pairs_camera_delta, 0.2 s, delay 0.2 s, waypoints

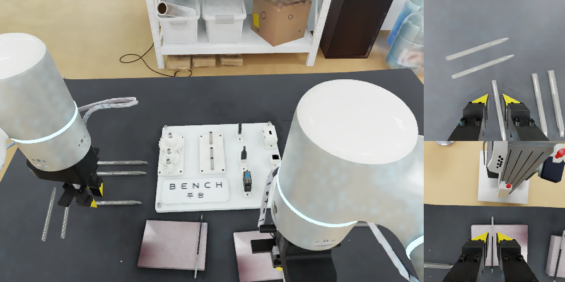R 130 214 526, 1 66 75, -100 6 -3, 13. L -253 123 642, 1 67 74, 18 -73 66, 23. Camera 592, -1 -66 -75

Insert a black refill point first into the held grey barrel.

R: position x=+0 y=+0 z=+0 rotation rx=+0.0 ry=-0.1 rz=-0.1 grip=+1 | L: position x=-3 y=-17 z=-22 rotation rx=+1.1 ry=+29.8 rz=+33.0 grip=+1
